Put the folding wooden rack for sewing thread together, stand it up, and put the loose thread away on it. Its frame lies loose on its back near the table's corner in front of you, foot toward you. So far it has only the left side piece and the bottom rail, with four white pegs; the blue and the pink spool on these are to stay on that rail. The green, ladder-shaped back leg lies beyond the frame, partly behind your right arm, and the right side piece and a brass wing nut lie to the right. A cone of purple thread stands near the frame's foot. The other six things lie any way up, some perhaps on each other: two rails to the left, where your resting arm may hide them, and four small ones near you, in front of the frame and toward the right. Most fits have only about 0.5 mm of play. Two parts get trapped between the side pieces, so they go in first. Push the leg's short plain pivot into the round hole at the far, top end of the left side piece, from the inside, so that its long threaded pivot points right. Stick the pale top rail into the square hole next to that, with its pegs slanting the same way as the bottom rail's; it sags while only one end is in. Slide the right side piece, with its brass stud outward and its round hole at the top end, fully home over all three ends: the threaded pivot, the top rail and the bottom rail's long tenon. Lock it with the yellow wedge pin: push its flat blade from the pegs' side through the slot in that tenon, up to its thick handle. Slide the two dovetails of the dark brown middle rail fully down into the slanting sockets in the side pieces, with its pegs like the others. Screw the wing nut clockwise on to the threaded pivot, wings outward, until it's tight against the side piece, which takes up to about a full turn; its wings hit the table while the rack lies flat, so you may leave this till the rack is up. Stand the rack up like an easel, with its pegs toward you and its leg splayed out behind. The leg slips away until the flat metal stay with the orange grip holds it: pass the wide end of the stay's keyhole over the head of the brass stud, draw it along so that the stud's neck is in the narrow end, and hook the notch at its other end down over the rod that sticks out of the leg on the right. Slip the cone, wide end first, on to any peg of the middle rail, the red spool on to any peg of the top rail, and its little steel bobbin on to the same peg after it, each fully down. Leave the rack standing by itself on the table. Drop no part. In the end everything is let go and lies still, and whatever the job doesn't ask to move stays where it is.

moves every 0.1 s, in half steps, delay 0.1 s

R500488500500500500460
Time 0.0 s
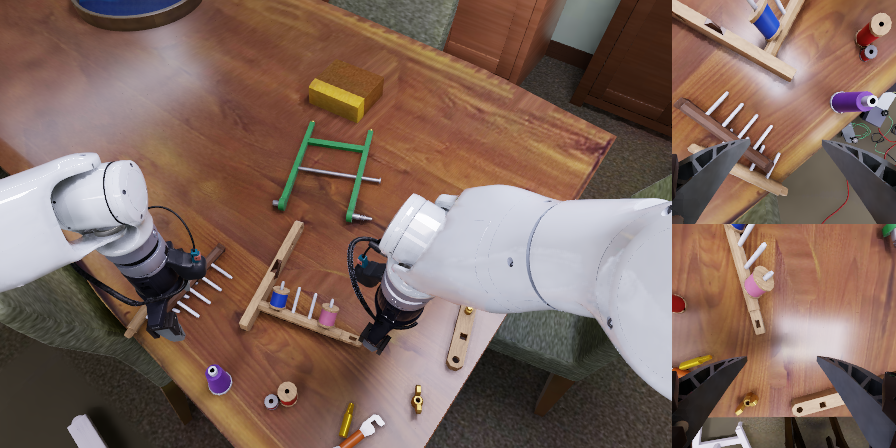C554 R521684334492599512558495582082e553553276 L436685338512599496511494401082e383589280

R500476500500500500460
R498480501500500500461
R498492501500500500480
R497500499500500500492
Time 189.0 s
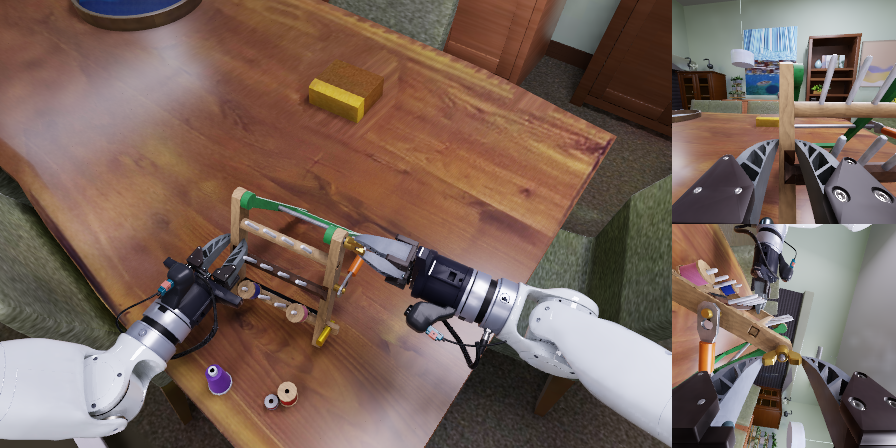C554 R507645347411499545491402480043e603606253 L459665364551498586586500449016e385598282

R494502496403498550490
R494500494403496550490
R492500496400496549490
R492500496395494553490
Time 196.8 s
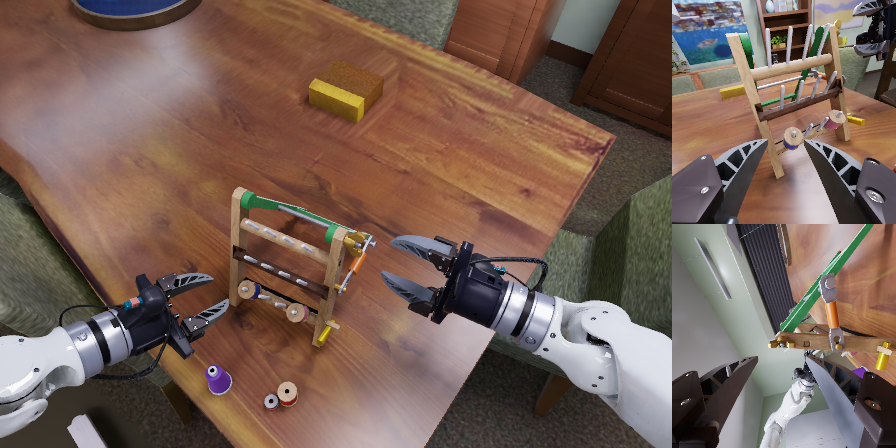C554 R518645342411499545486596475057e608608243 L453671342569537562562514423041e375587247

L494510477492512515500
L494506475492514515500
L496504482495510510500
L495504485495510512500
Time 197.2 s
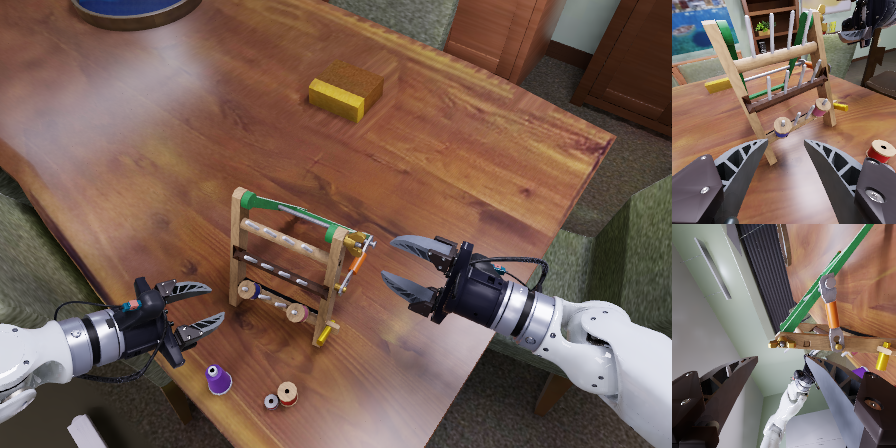C554 R518645342411499545486596475057e608608243 L452673337570547553553515417041e375585244

L496510476492514515500
L496508474492516515500
L496504482495510510500
L496504482495510512500
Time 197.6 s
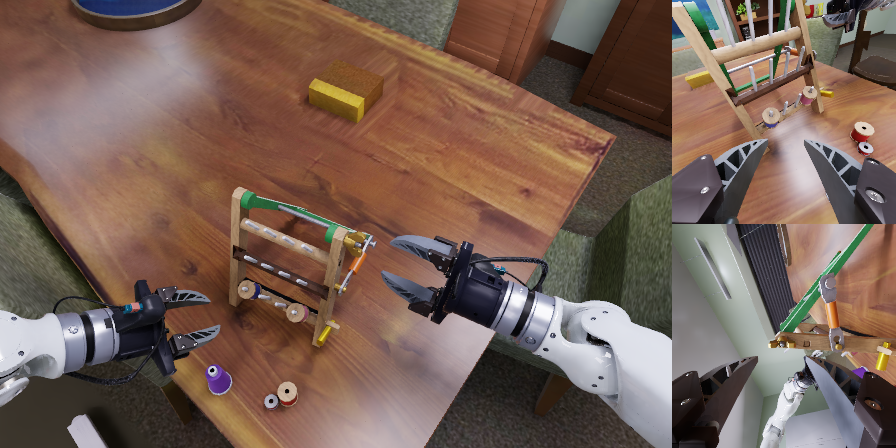C554 R518645342411499545486596475057e608608243 L451675333570556544544516411041e375584243

L496510474492514515500
L496508474492516515500
L497504484495510510500
L497504484495510510500
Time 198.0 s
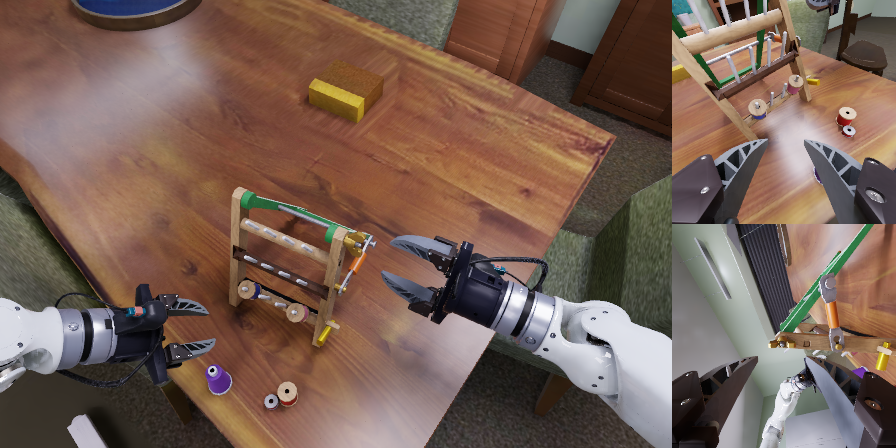C554 R518645342411499545486596475057e608608243 L450677328568565535534515407041e375583242

L497508478492512515500
L497506478492514515500
L501504483495512510500
L498504486495510510500
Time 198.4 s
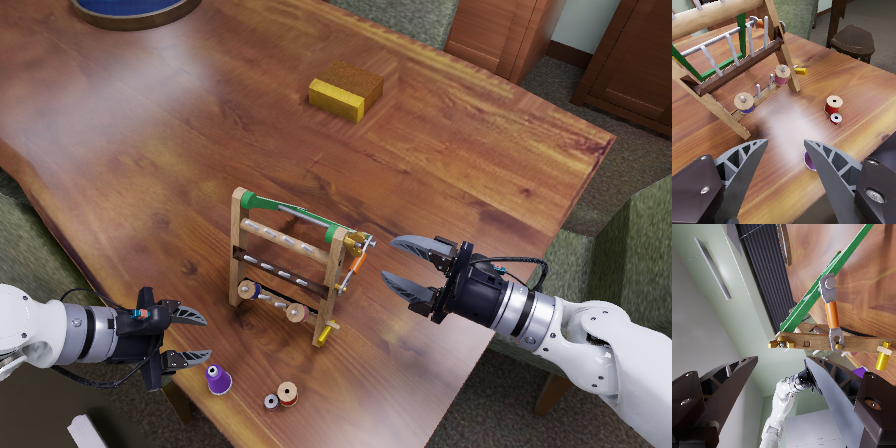C554 R518645342411499545486596475057e608608243 L449678324564572527526513404041e375582243

L498506482494512513500
L499504485495512512500
L500504487495510510500
L500504487494508508500
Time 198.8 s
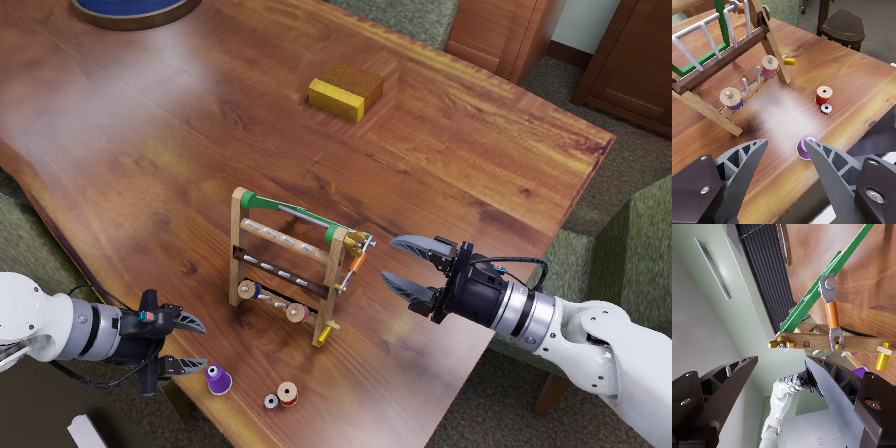C554 R518645342411499545486596475057e608608243 L448679321559578519518511402041e375582244

L502502493497506505500
L500502494497506505500
L499502490496508508500
L499502490496508508500
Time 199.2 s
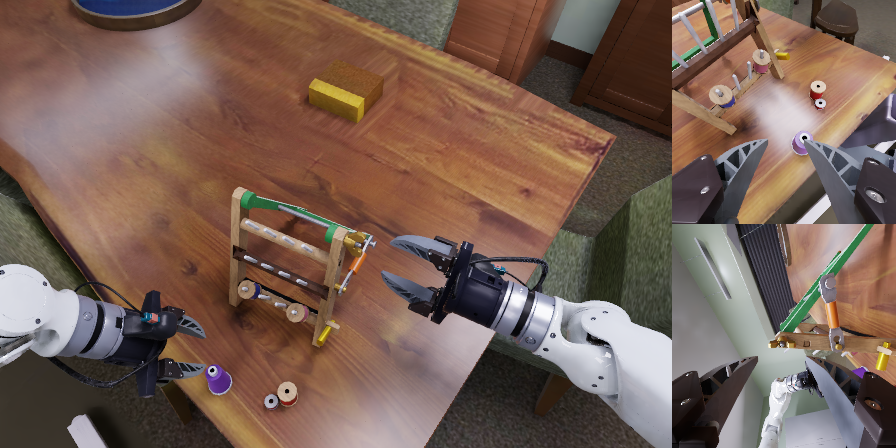C554 R518645342411499545486596475057e608608243 L448680319556581515513509401041e375582246

L501502491496508508500
L499504492496508506500
L502502493497506505500
L496502495497504505500
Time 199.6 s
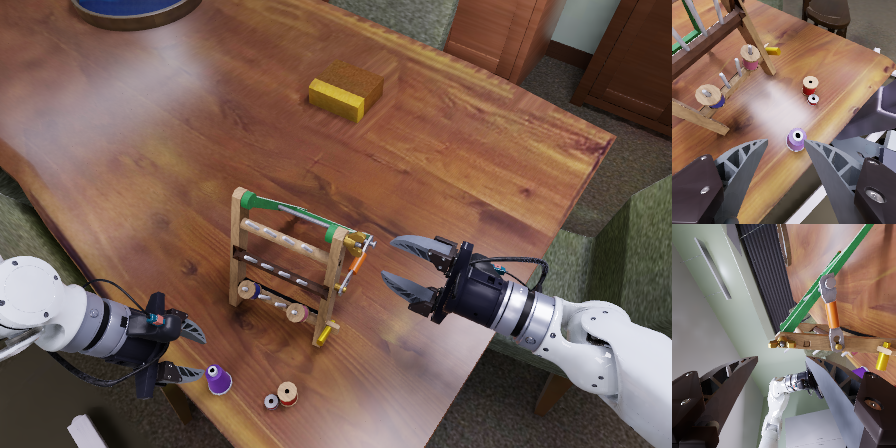C554 R518645342411499545486596475057e608608243 L448681317553584510508506401041e375582248

L500502494497506505500
hold
L499500496497504505500
L498502494496506506500
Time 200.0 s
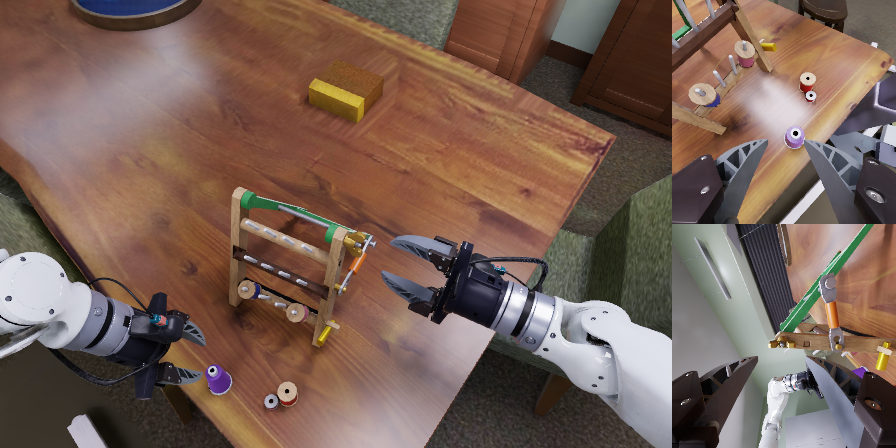C554 R518645342411499545486596475057e608608243 L448681317551586507505506400041e375583249

L501502496496506506500
L499502496496506508500
L499502496498506507500
L499502496497506505500
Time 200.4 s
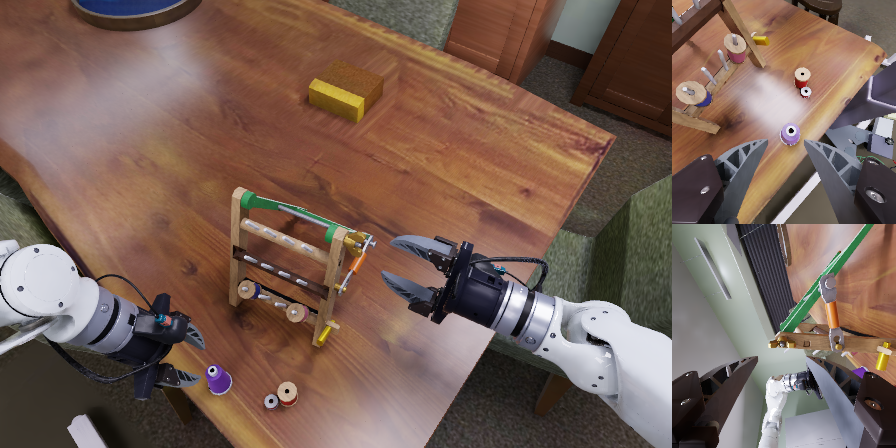C554 R518645342411499545486596475057e608608243 L447682315547588503501503400041e375583251

L500502494496506506500
L499502496496506508500
L499500496497506505500
hold
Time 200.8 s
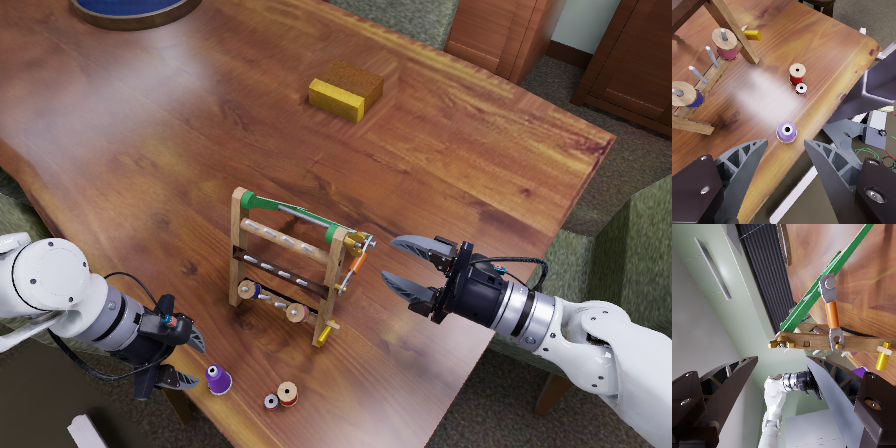C554 R518645342411499545486596475057e608608243 L447682314543590499497500400041e376584254

hold
hold
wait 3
L509520501e502504512
L525554500e505512536
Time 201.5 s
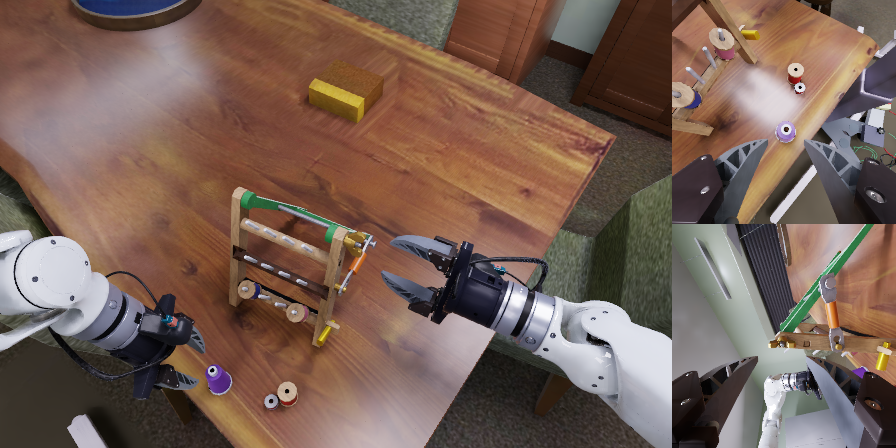C554 R518645342411499545486596475057e608608243 L447682314542591498496500400041e376584255

L530564495e505514541
L516538491e503508522
L503510497
hold
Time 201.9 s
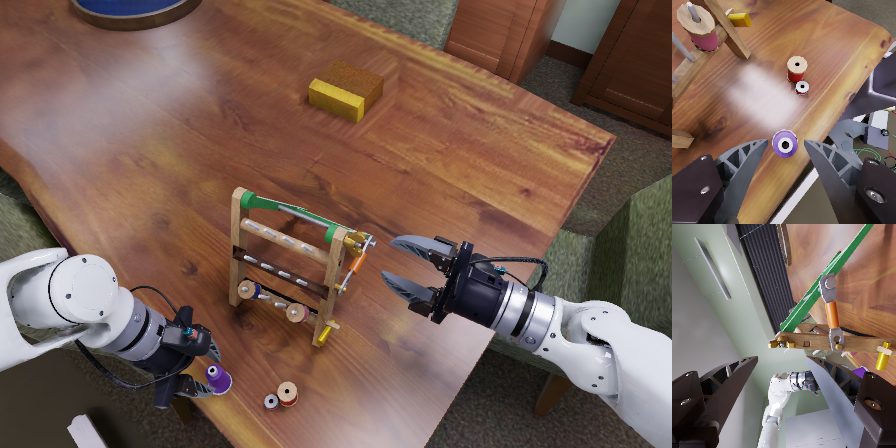C554 R518645342411499545486596475057e608608243 L452691313542591497495499400041e376587261

hold
hold
L499500503503498501460
L501500502503498501460
L501500497500500500473
